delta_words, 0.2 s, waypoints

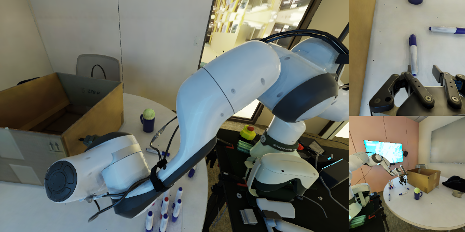R -135 509 373, 12 74 66, 99 -3 -14, 52. Camera 553, 7 53 85, 99 -14 0

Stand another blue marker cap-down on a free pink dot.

R left 11 down 18 away 11 tipaway 3 tipleft 1 close 1
